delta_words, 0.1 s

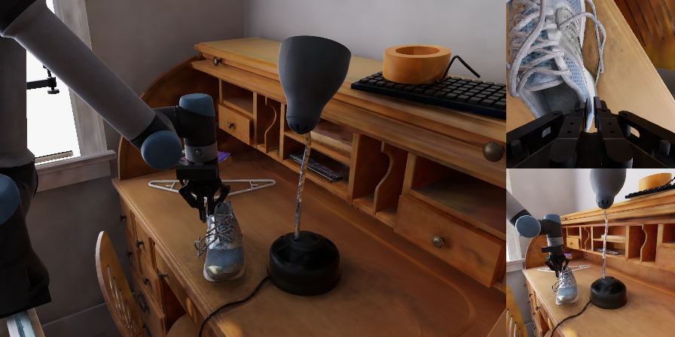R -116 540 922, 4 100 -4, -100 4 7, 8. Camera 622, 0 41 91, 100 0 0

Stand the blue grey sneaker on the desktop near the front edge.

R left 1 down 1 tipaway 0 close 8
